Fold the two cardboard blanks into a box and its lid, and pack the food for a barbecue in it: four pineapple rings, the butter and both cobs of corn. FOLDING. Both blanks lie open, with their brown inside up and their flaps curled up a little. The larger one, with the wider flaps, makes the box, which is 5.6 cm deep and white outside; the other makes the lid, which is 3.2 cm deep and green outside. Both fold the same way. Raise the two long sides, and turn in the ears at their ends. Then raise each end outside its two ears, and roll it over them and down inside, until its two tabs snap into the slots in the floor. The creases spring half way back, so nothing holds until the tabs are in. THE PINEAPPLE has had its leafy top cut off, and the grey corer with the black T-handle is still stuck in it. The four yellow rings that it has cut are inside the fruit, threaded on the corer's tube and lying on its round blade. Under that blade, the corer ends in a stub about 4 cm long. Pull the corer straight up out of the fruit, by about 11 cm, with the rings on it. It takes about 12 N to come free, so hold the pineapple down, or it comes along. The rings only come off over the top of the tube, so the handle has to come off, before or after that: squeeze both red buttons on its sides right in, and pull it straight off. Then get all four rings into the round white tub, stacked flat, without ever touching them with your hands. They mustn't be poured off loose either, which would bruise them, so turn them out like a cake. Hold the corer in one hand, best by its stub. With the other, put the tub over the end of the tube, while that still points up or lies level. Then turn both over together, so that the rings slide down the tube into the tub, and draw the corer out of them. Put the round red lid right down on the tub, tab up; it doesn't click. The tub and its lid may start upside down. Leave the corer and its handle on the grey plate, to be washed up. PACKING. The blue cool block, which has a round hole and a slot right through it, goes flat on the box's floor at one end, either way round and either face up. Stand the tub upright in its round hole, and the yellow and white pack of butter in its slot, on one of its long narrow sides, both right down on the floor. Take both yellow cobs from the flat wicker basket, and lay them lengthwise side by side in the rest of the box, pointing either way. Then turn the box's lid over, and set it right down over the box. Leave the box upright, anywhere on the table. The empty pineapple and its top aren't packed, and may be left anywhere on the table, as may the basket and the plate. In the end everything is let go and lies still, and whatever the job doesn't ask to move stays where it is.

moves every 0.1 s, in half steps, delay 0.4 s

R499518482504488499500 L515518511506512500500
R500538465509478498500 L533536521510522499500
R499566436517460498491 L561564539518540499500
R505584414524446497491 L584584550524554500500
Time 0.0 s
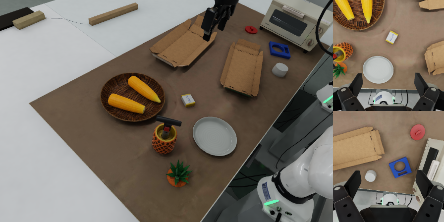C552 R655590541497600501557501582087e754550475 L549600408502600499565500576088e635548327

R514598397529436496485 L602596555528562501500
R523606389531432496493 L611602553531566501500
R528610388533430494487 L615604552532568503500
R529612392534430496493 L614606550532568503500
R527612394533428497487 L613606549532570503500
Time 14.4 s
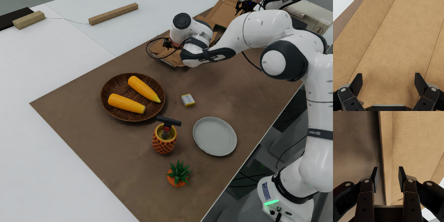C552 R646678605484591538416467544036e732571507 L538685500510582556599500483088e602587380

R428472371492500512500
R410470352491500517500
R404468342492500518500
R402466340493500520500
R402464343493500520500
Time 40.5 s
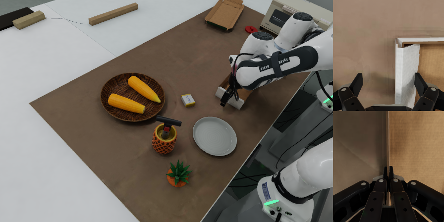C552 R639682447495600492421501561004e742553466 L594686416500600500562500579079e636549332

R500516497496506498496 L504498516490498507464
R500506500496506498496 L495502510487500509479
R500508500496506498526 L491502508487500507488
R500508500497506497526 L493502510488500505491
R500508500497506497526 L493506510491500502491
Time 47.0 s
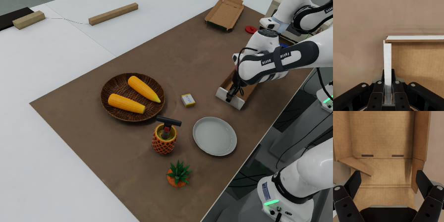C552 R645677488485597482419498559087e750550470 L597686418497600497561504579010e636549333

R510542499 L494532511494504503491
R511528479 L494532511494504503491
R515516460 L494532511494504503491
R518504446 L494532511494504503491
R520498439 L494532511494504503491
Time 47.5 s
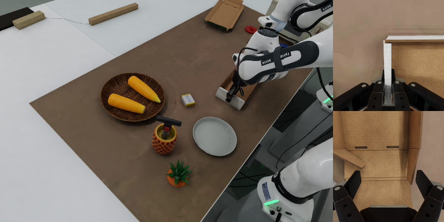C552 R645679492486598483421500561087e749551471 L597686418497600497561504579010e636549333

R520472468499502501500 L494532511494504503491
R521446497496502504500 L494532511494504503491
R526424531488504508500 L494532511494502503491
R535414552483502511500 L494532511494502503491
R546420577477500516500 L494532511494504503491
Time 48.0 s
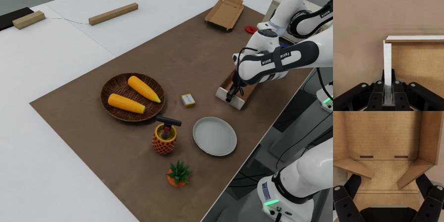C552 R645683486488598483419500559087e747551471 L597686418497600497561504579010e636549333

R554432592471498519500 L494532511494504503491
R558460593466498523500 L494532511494504503491
R558484590464498525500 L494532511494504503491
R547510569466496523500 L494532511494504503491
R535528550471496519500 L494532511494504503491
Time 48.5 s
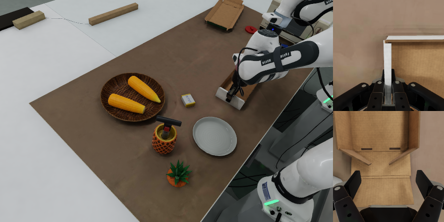C552 R647673493480595475421499561087e754550470 L597686418497600497561504579010e636549333

R512550516477496513500 L494532511494504503491
R493564493481496512500 L494532511494504503491
R481566471484496509500 L494532511494504503491
R476562459486496508500 L494532511494504503491
R472544449490496507500 L494532511494504503491
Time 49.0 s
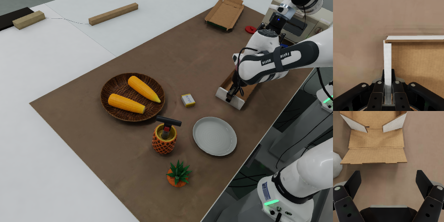C552 R657672509466584458421499562087e756550475 L597686418497600497561504579010e636549333

R470526443493498504500 L494532511494504503491
R466498445501498499500 L494532511494504503491
R465476448507498496500 L494532511494504503491
R463460450516500491500 L494532511494504503491
R467448449522502483500 L494532511494504503491
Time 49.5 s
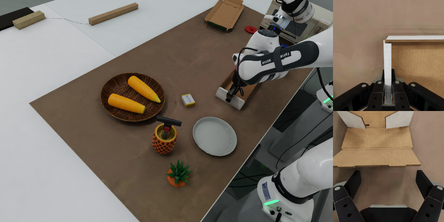C552 R655684504463578450420501561087e747552480 L597686418497600497561504579010e636549333

R470446449529504476500 L494532511494504503491
R471448448535506473500 L494532511494504503491
R472458452538514471500 L494532511494504503491
R474468456537522469500 L494532511494504503491
R476478462534530469500 L494532511494502503491
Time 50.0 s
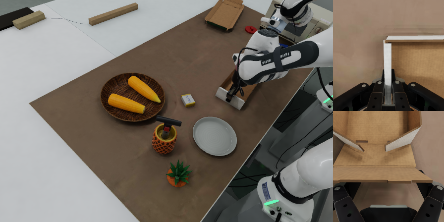C552 R648683496468584456419500559087e746552477 L597686418497600497561504579010e636549333

R476486468532536470500 L494532511494502503491
R478490476527540473500 L494532511494504503491
R480494481524544473500 L494532511494504503491
R482498486518550475500 L494532511494504503491
R482502489514552477500 L494532511494504503491
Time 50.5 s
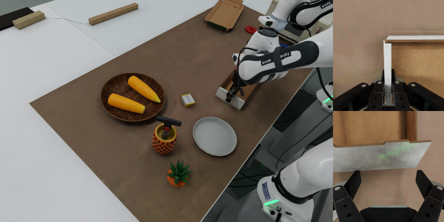C552 R642677488483596479425501566087e749551471 L597686418497600497561504579010e636549333

R486508494511556479500 L494532511494504503491
R490508498508556482500 L494532511494504503491
R496510501508558485500 L494532511494504503491
R503512503505558487500 L494532511494504503491
R508512506505560490500 L494532511494504503491
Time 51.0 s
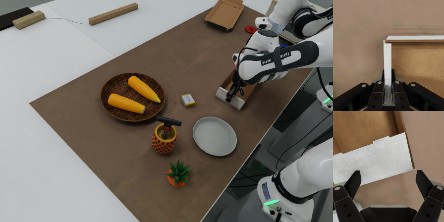C552 R638675484493600495445500584087e746551470 L597686418497600497561504579010e636549333

R515514508503560492500 L494532511494504503491
R519514509503560492500 L494532511494504503491
R524514511503560492500 L494532511494504503491
R528516510505560493500 L494532511494504503491
R534518510505560493500 L494532511494504503491
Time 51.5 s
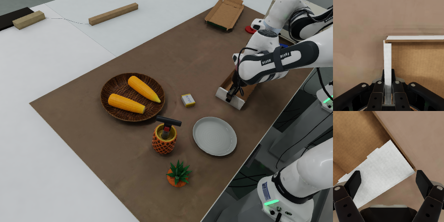C552 R637678483497600498477501597087e742553470 L597686418497600497561504579010e636549333

R538518509505558493500 L494532511494504503491
R539518510503558494500 L494532511494504503491
R541518509504558496500 L494532511494504503491
R541518509504560496500 L494532511494502503491
R542518507504560499500 L494532511494504503491
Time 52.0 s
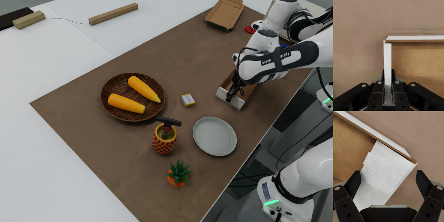C552 R638681483499600498514502599087e741553470 L597686418497600497561504579010e636549333

R546516509504560499500 L494532511494504503491
R539510510504544499500 L494532511494504503491
R532500508504528499500 L494532511494504503491
R525494507503514500500 L494532511494504503491
R521490505503508500500 L494532511494504503491
